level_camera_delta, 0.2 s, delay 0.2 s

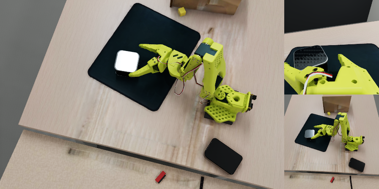R -6 776 389, -79 26 55, 57 0 82, 87. Camera 825, 0 95 32, 100 0 0

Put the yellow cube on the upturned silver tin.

R559499579469539468501
